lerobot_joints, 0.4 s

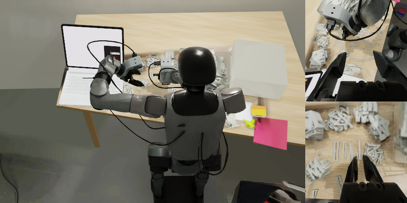R joints -57 13 41 40 72 27 -64, 341 71 14, 60 0 -80, -1 -100 -1, 12. L joints -37 95 -42 -3 -51 3 -67, 246 185 135, 10 -70 -71, -99 -17 2, 60. Camera -601 159 1236, 55 -2 -83, -3 -100 0
{"right_j1.pos": -57.3, "right_j2.pos": 12.6, "right_j3.pos": 41.2, "right_j4.pos": 40.3, "right_j5.pos": 72.5, "right_j6.pos": 26.9, "right_j7.pos": -64.2, "right_grip.pos": 14, "left_j1.pos": -36.9, "left_j2.pos": 95.0, "left_j3.pos": -42.1, "left_j4.pos": -2.6, "left_j5.pos": -51.2, "left_j6.pos": 3.2, "left_j7.pos": -67.2, "left_grip.pos": 73}

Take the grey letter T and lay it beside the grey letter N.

{"right_j1.pos": -57.7, "right_j2.pos": 13.4, "right_j3.pos": 42.1, "right_j4.pos": 41.3, "right_j5.pos": 71.5, "right_j6.pos": 26.3, "right_j7.pos": -63.4, "right_grip.pos": 0, "left_j1.pos": -36.9, "left_j2.pos": 95.0, "left_j3.pos": -42.1, "left_j4.pos": -2.6, "left_j5.pos": -51.2, "left_j6.pos": 3.2, "left_j7.pos": -67.2, "left_grip.pos": 73}
